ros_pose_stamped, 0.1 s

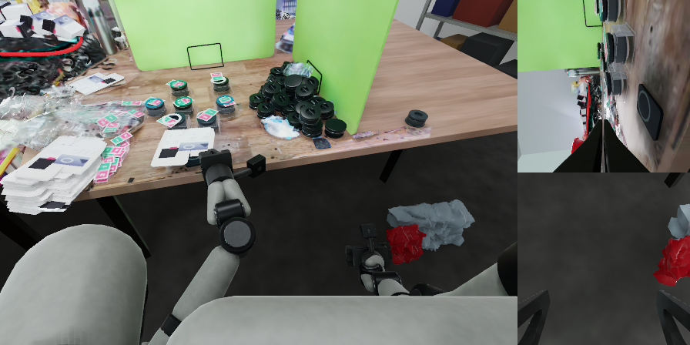R 490 -292 -314, 75 -11 -65, 0 -98 18, 90. L 537 178 76, 94 31 -12, -12 -1 -99, 1. Base. Camera 63 59 491, 70 1 -72, 0 -100 0
right_pose: {position: {x: 0.4899, y: -0.2923, z: -0.3140}, orientation: {x: 0.907, y: 0.040, z: 0.411, w: 0.081}}
right_gripper: {position: 0.0895}
left_pose: {position: {x: 0.5370, y: 0.1779, z: 0.0759}, orientation: {x: -0.601, y: 0.447, z: -0.381, w: 0.541}}
left_gripper: {position: 0.0013}
base: {forward: 0.0000, left: 0.0000, turn_left: 0.000}

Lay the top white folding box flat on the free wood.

right_pose: {position: {x: 0.4900, y: -0.2923, z: -0.3138}, orientation: {x: 0.907, y: 0.040, z: 0.412, w: 0.081}}
right_gripper: {position: 0.0893}
left_pose: {position: {x: 0.5410, y: 0.1507, z: 0.0772}, orientation: {x: -0.611, y: 0.461, z: -0.366, w: 0.529}}
left_gripper: {position: 0.0000}
